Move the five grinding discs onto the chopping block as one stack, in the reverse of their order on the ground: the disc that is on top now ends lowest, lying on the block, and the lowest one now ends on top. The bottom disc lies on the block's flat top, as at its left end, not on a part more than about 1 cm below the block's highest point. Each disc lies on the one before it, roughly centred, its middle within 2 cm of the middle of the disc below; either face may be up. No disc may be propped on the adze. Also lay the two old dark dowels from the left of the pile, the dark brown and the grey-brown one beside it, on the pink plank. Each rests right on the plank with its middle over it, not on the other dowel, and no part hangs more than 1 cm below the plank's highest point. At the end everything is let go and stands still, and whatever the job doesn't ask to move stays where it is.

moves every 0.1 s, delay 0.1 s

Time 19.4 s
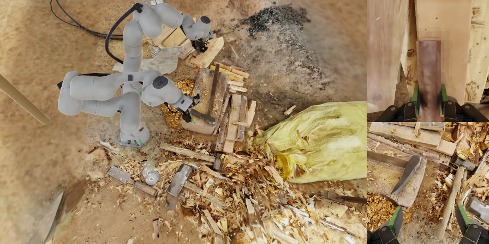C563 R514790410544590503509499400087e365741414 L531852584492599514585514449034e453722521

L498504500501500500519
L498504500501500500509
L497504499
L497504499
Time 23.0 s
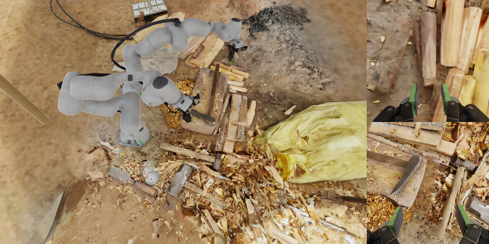C563 R514790410544590503509499400087e365741414 L598867570506597478466481408040e490764537

L506497497
L504495497
L503495497
L503496496
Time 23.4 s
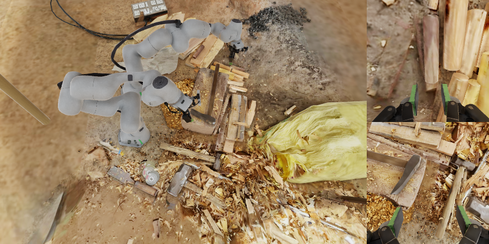C563 R514790410544590503509499400087e365741414 L599868570506597478466481408040e491767537

L503496496
L503496496
L503496496
L502495496
L502495496
L502496497
L502497498
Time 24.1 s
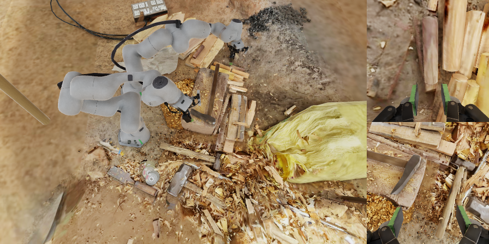C563 R514790410544590503509499400087e365741414 L600868570506597477465480408040e492768538

L501497498
L501497498
L501497498
L501497498
L501497498
L501497498
L501497497
L501497498
